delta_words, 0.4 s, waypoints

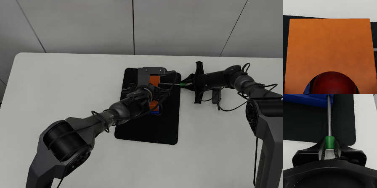R 174 924 488, -62 74 26, 8 -27 96, 15. L 26 849 436, 15 77 62, 99 -12 -8, 77. Camera 952, 0 90 44, 100 0 0

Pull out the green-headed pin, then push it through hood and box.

R right 17 up 3 near 3 tipright 1 close 12 L left 2 up 4 away 1 tipaway 1 tipright 2 close 15
